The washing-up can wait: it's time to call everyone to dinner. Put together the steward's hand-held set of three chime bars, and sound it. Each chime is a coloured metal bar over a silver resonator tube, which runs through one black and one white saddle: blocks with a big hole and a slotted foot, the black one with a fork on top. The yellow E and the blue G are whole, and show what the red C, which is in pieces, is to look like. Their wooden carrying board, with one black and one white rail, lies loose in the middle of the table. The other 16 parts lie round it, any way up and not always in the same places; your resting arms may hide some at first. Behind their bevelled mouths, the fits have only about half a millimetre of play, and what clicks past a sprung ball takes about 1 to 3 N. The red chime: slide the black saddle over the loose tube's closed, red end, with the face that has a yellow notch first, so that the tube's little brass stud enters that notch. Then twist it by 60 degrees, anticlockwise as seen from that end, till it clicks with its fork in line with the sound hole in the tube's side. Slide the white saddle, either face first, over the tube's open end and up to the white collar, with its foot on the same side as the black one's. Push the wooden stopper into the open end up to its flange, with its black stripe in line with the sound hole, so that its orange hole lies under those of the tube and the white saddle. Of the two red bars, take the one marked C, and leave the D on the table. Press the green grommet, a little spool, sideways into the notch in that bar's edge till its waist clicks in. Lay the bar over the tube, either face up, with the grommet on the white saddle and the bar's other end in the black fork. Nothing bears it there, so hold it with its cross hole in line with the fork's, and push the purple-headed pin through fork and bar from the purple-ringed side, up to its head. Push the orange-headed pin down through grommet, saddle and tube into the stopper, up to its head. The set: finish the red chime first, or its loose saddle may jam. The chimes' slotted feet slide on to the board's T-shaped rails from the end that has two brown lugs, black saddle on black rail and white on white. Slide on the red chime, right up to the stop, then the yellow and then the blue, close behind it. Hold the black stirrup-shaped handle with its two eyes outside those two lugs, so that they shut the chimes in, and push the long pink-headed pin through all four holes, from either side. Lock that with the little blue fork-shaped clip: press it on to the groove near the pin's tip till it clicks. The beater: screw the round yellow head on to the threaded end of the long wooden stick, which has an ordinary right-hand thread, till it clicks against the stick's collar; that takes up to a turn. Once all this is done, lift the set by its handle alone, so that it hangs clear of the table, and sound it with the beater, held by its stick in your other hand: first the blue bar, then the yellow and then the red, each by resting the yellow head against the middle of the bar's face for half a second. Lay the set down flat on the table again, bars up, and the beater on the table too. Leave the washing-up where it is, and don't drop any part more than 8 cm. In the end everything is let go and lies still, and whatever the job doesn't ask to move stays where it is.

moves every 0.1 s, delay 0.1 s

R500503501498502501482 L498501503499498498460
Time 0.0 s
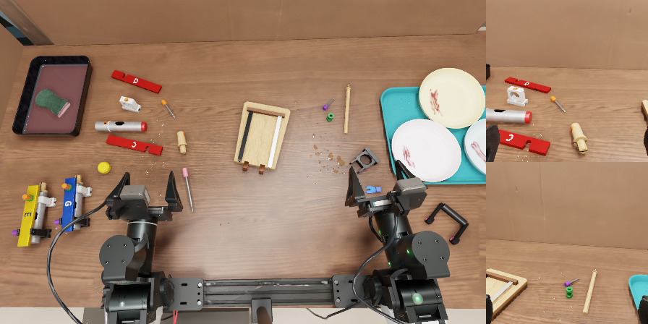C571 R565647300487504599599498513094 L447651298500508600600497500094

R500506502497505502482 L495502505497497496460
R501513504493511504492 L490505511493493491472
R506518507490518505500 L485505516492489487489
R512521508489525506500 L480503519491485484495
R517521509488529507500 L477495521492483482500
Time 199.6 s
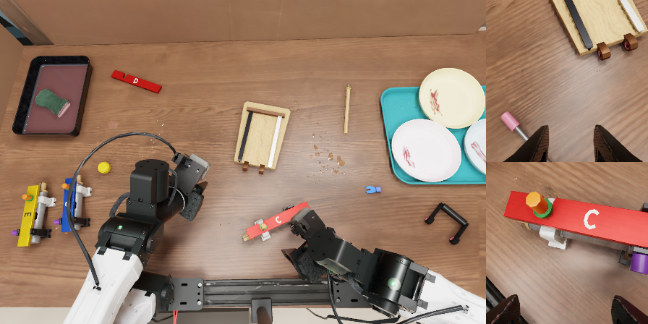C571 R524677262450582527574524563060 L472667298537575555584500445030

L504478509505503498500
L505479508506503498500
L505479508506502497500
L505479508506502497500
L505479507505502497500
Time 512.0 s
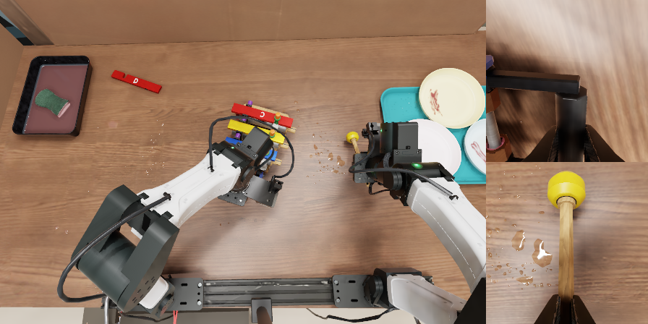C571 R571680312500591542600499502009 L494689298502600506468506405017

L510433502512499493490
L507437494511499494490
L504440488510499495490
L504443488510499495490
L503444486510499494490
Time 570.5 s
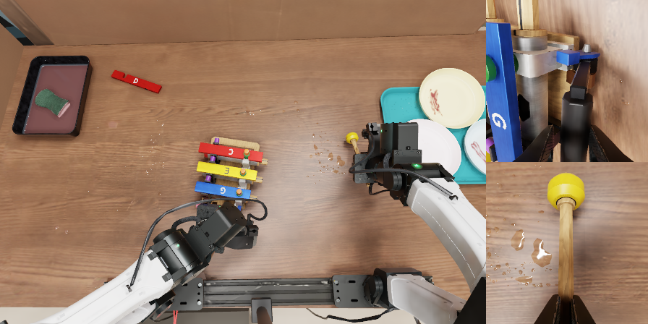C571 R571680312500591542600499503009 L483681281513586549488551415023

L493513496493504506500
L494512495493504505500
L496510494494504504500
L496510493495504503500
L496510493495504503500
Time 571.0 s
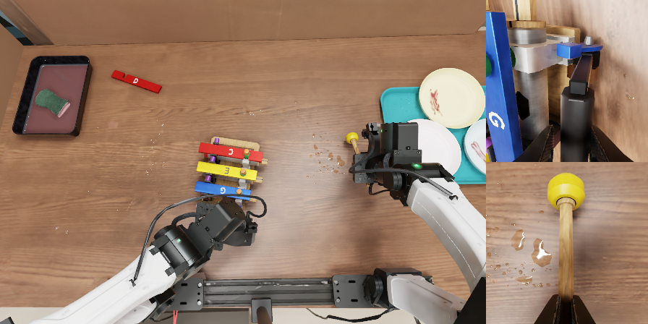C571 R571680312500591542600499503009 L481682282511587548487549414023

L496510492495503503500
L496510492495503504500
L496510493496503503500
L496508494497502503500
L496506495497501502500
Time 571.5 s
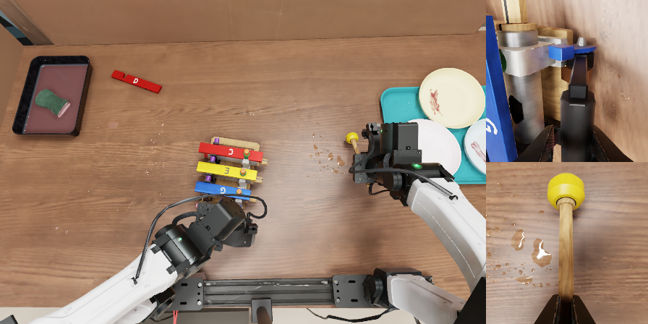C571 R571680312500591542600499503009 L482683281511588546484547413023

L495506496
L496505497
L497504497
L497504498
L497504498
L497504498
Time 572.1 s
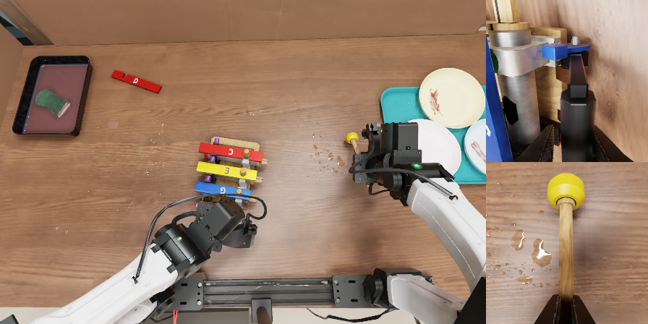C571 R571680312500591542600499503009 L481683281511589544483546413023

L498503498
L498502499
hold
hold
hold
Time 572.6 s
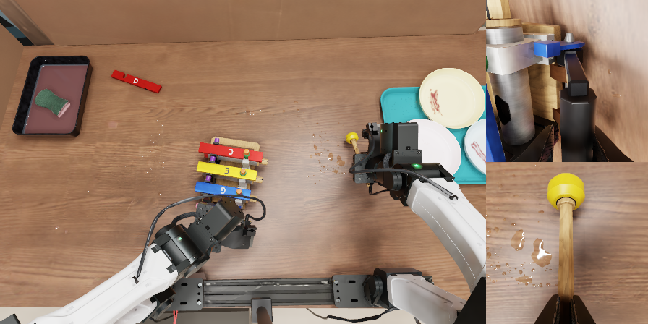C571 R571680312500591542600499503009 L481684280510589544483545412023

hold
L500499500501500500476
L500499500501500500476
L500499500501500500484
L501499500500500500484
L501500500500500500484
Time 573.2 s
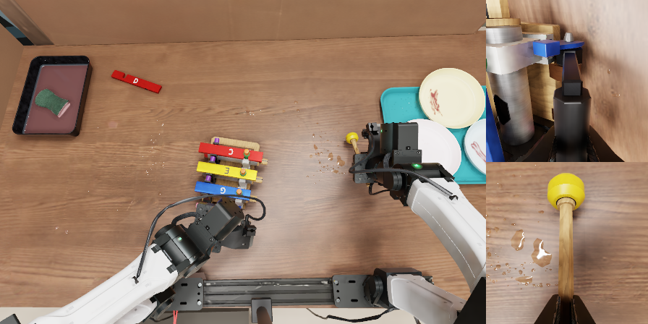C571 R571680312500591542600499503009 L480684280510589544483545412016

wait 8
L500496500
L499493500499500500490
L499479500
L501466500
L504448503501500498490
L509432511505500495490
L515420516509499493490
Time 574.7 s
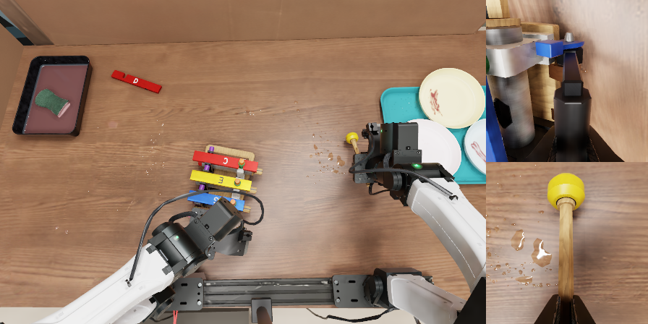C571 R571680312500591542600499503009 L476680274503595532479532408017

L516415517510499491490
L512418512509500493490
L509421508508501494490
L509429514507501494490
L510436522506501495490
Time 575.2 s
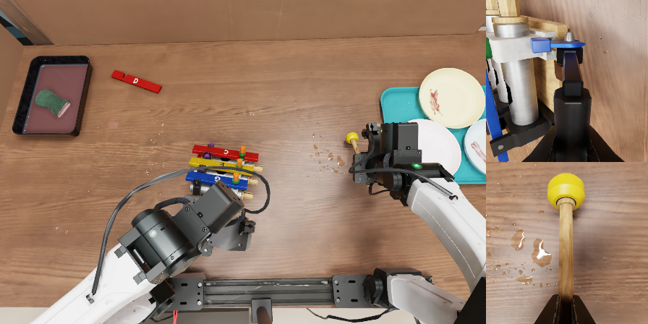C571 R571680312500591542600499503009 L478655276504594533482534407017

L512449535506501495490
L512457542506503495490
L510467534506505496490
L511473535505506497490
L512476539505506497490
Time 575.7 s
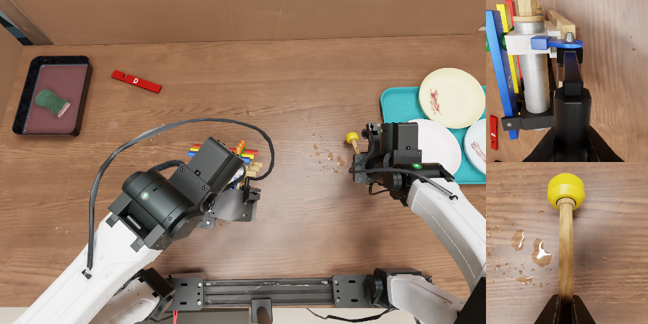C571 R571680312500591542600499503009 L480643287504594533487534407017

L513479545505506498490
L513484545504506498490
L513490540503506498490
L513494536501506498490
L512492527499507499490
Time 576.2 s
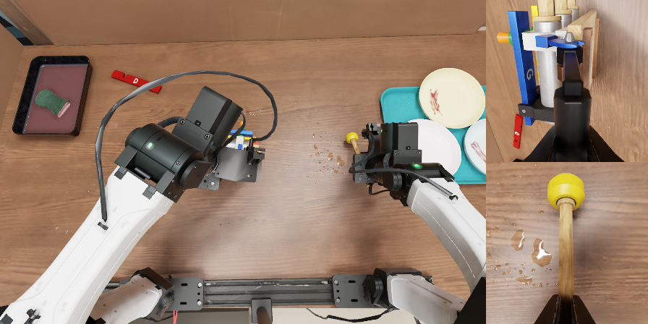C571 R571680312500591542600499503009 L482638304505592538488538408017

L511489520499507499490
L509481510499507499490
L508473503500507498490
L507471501502506497490
L506469504505505497490
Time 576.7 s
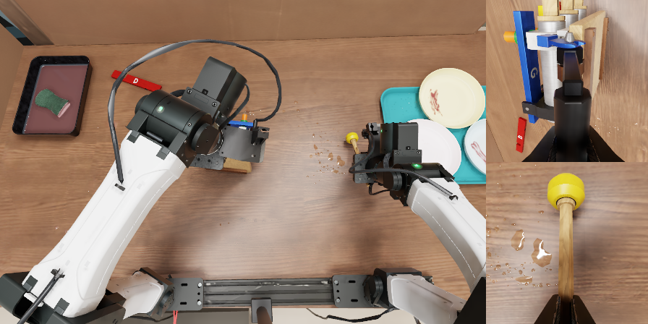C571 R571680312500591542600499503009 L484637309504595532486532406017

L505469504507506496490
L503469503508507496490
L499470500509510495490
L496470497509513495490
L493470492509516495490
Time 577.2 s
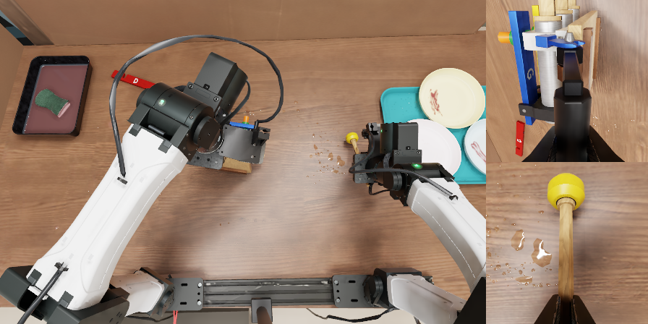C571 R571680312500591542600499503009 L484637309504596528481529406017

L491470487510518495490
L489471485510518495490
L490471486510517495490
L493471489510514495490
L495468491512512494490
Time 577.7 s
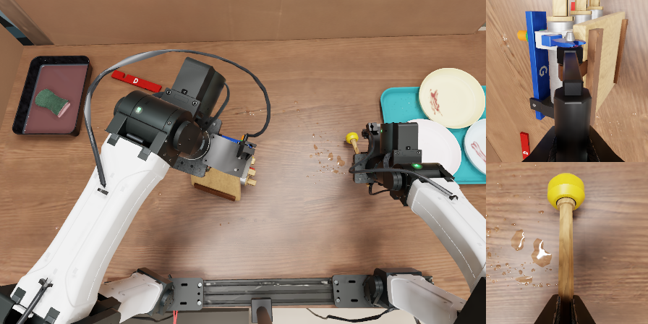C571 R571680312500591542600499503009 L479638304509597523466525409017

L496463495515511493490
L497460497516510492490
L499461499515508492490
L499464499514507492490
L499467497513507492490
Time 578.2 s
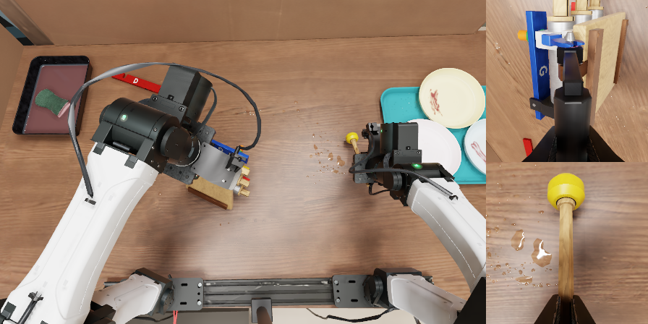C571 R571680312500591542600499503009 L477638302511597522457525413017

L500467497513506492490
L502466498513505493490
L503466499513504492490
L504466500513503492490
L504465501513502492490
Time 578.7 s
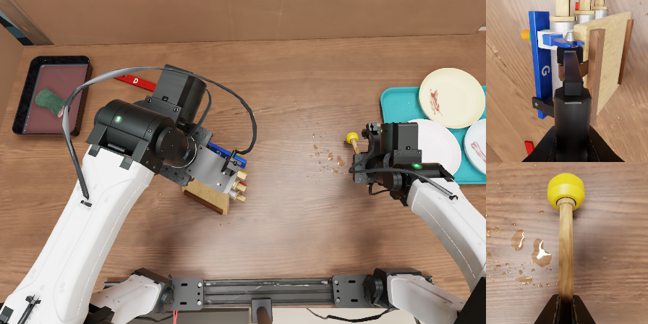C571 R571680312500591542600499503009 L475638301512597521454524415017

L504465501513502492490
L504467501513501492490
L504472502511501494490
L504479505508501495490
L503486506505500497490
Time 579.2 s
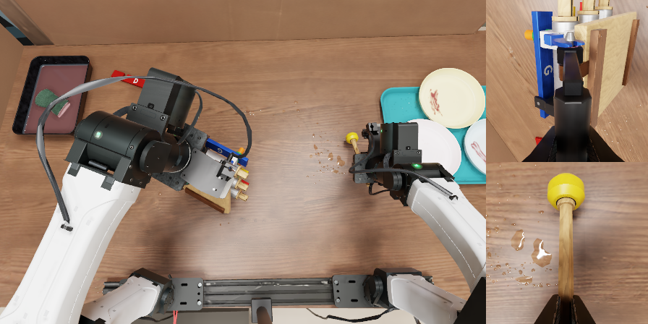C571 R571680312500591542600499503009 L476632299517595528454533418017

L502492505503500499490
L501496504
L501498503
hold
hold
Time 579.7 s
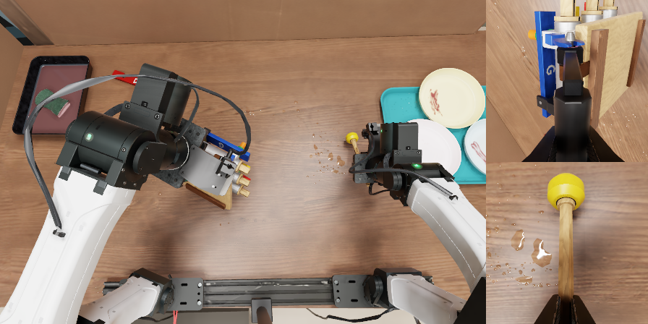C571 R571680312500591542600499503009 L476630301519593531454536419017

hold
hold
hold
hold
hold
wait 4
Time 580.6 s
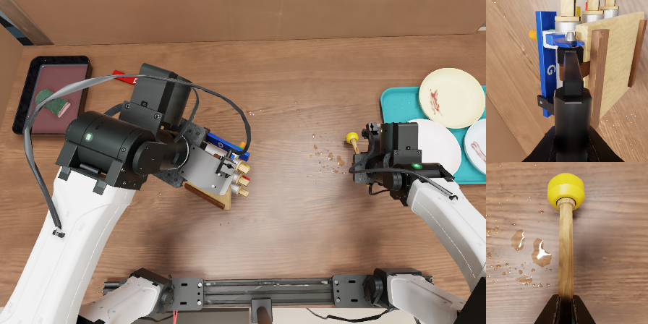C571 R571680312500591542600499503009 L476629301519593531454537419016

hold
R496499502501497501492
R492497504502493502492
R485495507504487503492
R479493511506481505492
R474492513508476506492
R470492513508473506492
R468491512508471507492
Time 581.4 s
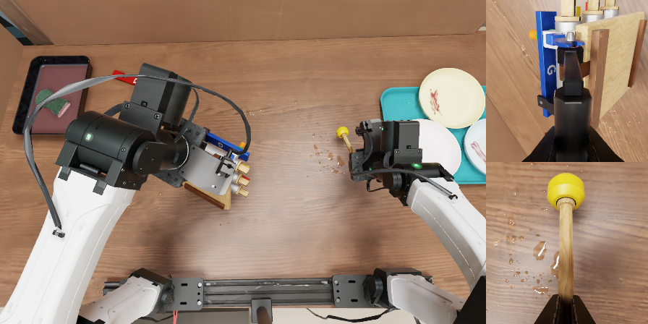C571 R566679315489588546598503519009 L476629301519593531454537419016

R468490513508471507492
R467487516510470507492
R466484518511470508492
R465483517511470508492
R465483516511469508492
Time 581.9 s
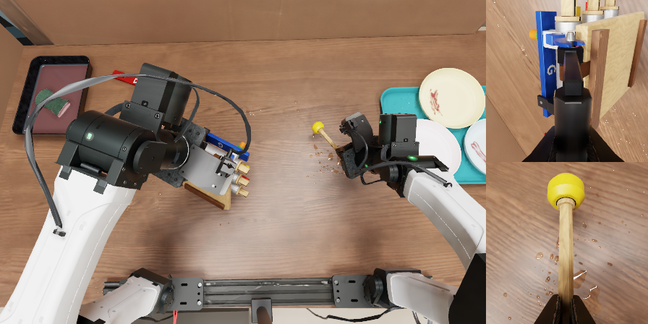C571 R556677320467582546586507550009 L476630301519593531454536419016

R465483515512469508492
R464483515512469509492
R463482514512469509492
R463482513512469509492
R462482511512468509492
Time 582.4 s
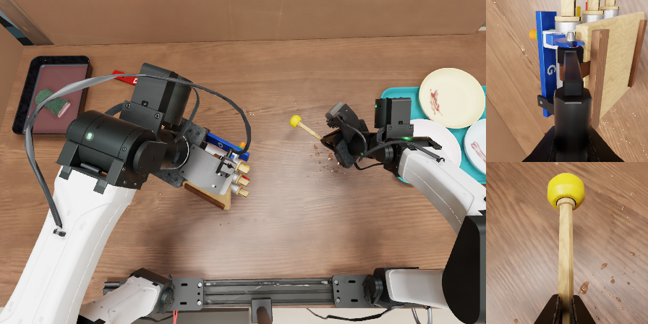C571 R546674326446574539565507576009 L476630301519593531454536419016

R463483509511468510492
R463484509512468510492
R463483509512469510492
R463482508513469510492
R464482509513469511492
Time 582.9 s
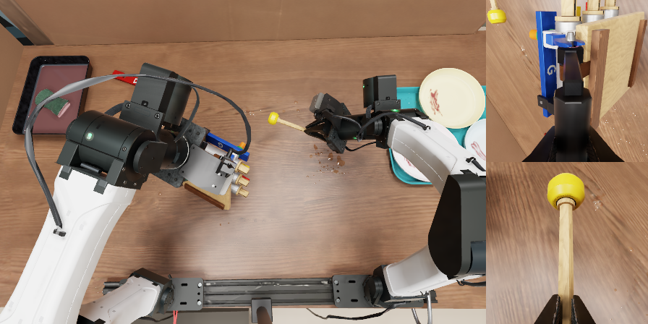C571 R535671331429566524534504594009 L476630301519593531454536419016

R465482509513469511492
R466483509513470512493
R466483509514470512492
R466483509515470512492
R466483508515471513492
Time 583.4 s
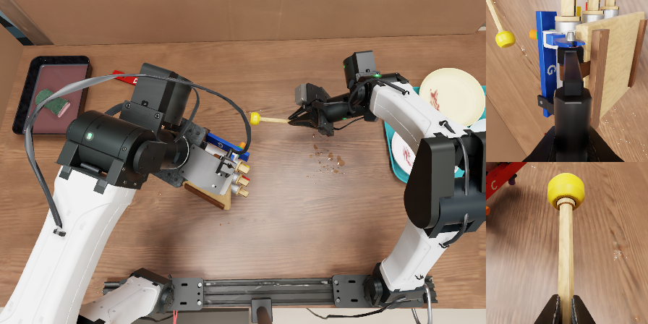C571 R524667336419558501500498600009 L476630301519593531454536419016

R468484506515473513492
R475487504513480511492
R479488499512486510492
R482489494508490508493
R483489491504492507492
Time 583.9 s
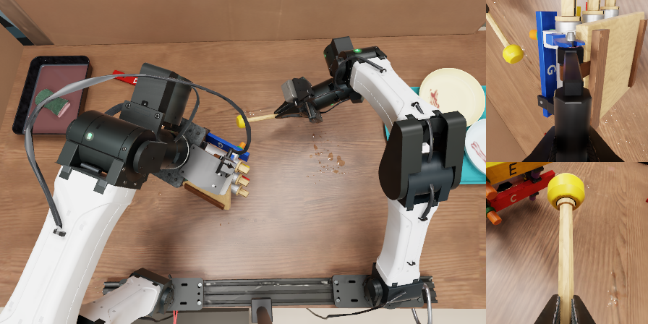C571 R516664338416552486475485596009 L476630301519593531454536419016

R484489492503494506492
R486491494502495506492
R488491493501497505492
R488490492500498505492
R488490489500498505492
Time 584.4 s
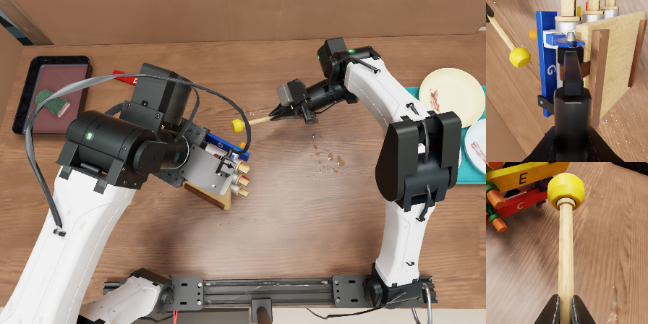C571 R513663336416551483470481594009 L476630301519593531454536419016

R489490488499498504492
R491488489498499504492
R493485492499499504492
R494485493500500504492
R494485493500500504492
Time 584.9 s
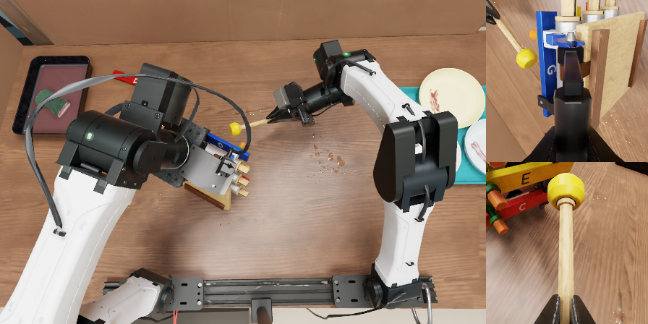C571 R512665335416551482469482593009 L476630301519593531454536419016

R494485493499499504492
R495487494499499504492
R496492497500499503492
R498495498
R499497499
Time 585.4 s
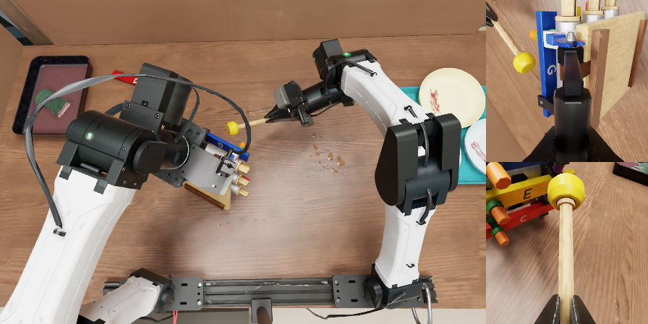C571 R510661333414548482469480593009 L476630301519593531454536419016

hold
hold
hold
hold
R497500494
R494499488
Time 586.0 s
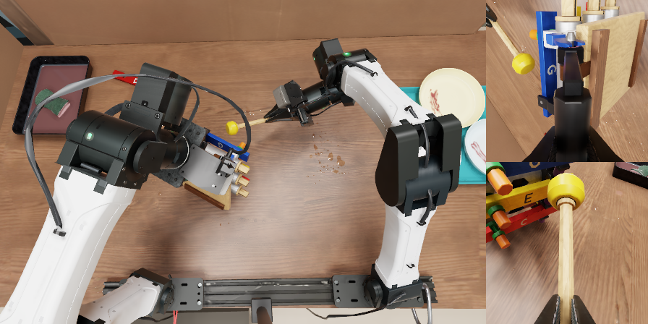C571 R510661333414548482469480593009 L476630301519593531454536419016

R492499484
R492498486
R495500490
R496503493
R497506494
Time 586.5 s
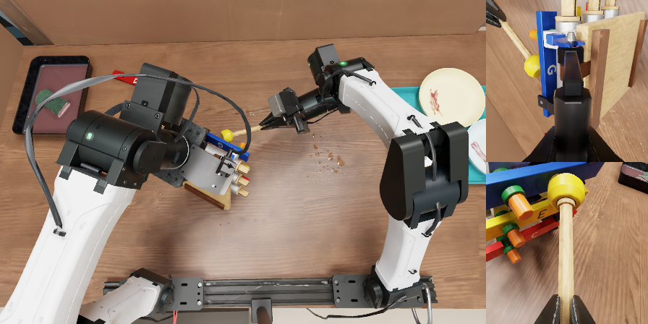C571 R507659327414547481468479592009 L476630301519593531454536419016

R498506496
R497507495
R496507494
R496507494
R496507493
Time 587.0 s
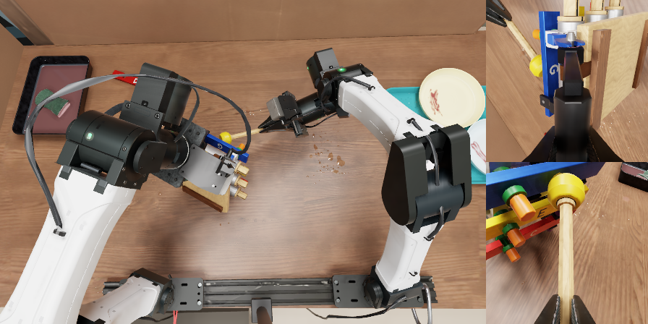C571 R506660326414547482470480593009 L476630301519593531454536419016

R496506495
R497505496
R497504496
R497504497
R497504497
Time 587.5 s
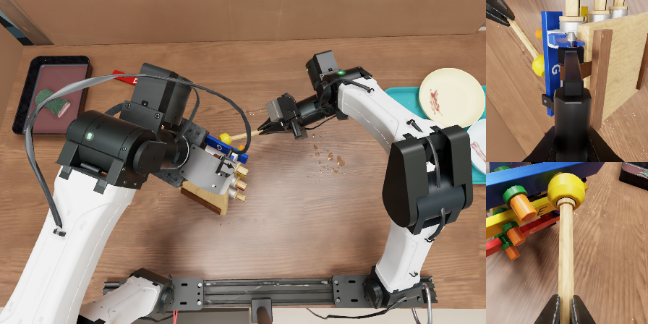C571 R506661325414547482470481593009 L476630301519593531454536419017

R497504497
R498503497
R498502497
R499501498
hold
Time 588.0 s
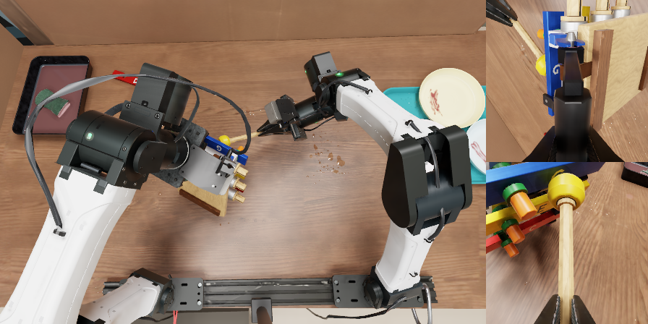C571 R506662325414548482470481593009 L476630301519593531454536419017

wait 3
R501498501
R502497503
R504494506
R505492510500501501492
R507493517
R509496523502501503492
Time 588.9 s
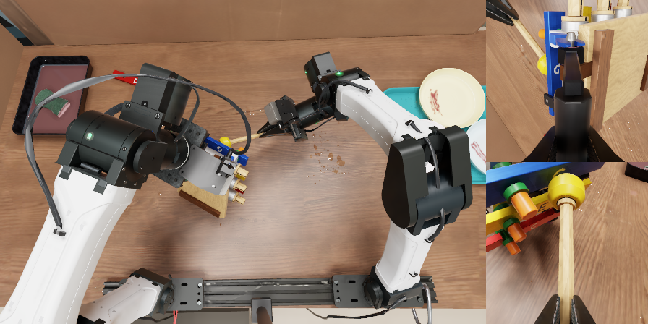C571 R506662324416550481469483593009 L476630301519593531454536419017

R506508519502500504492
R502523512500500503492
R500533506
R500538500497501501492
R501538497495501499492
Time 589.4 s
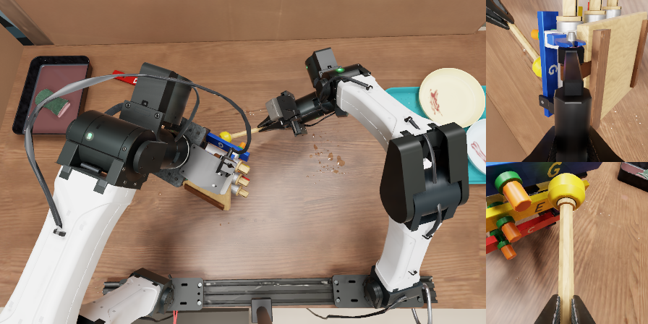C571 R506663327414548483468476592009 L476629301519593532454537419017

R500532495494502499492
R500526495494503499492
R502522495493503498492
R501515495493502498492
R500510497496502499492
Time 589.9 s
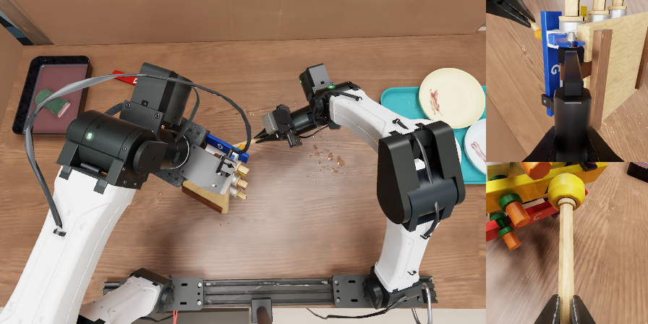C571 R504671324414548482468477592009 L476630301519593531454537419017

R501508499497502499492
R501507497497502499492
R500505497
R499504497
R499503498
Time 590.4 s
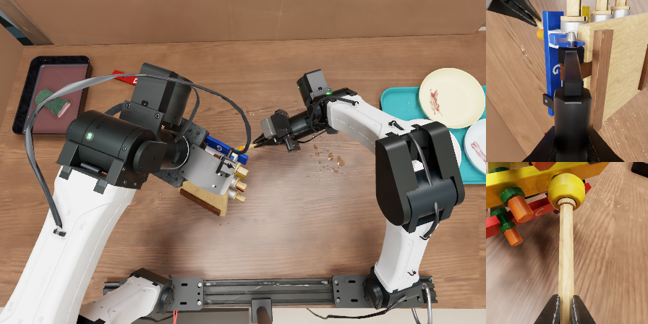C571 R503673322414548481468479593009 L476630301519593531454536419016

R500502499
R501502501
R502501502
R502501502
R502501502
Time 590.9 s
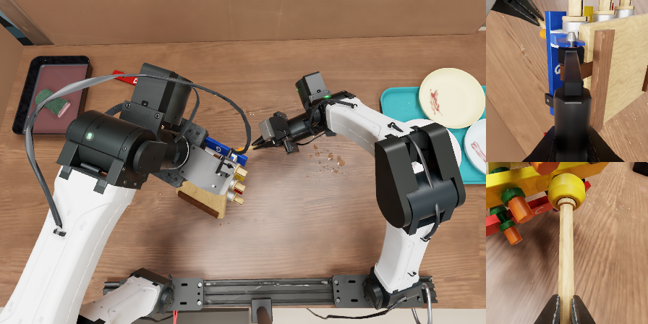C571 R503673321414548481469480593009 L476630301518593531454536419016

R502501502
R502501502
R502501502
R502501502
R501500502
R501500502
R501500502
R501500502
R501500502
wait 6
R502499503
R504498504
R505497507
R505496510
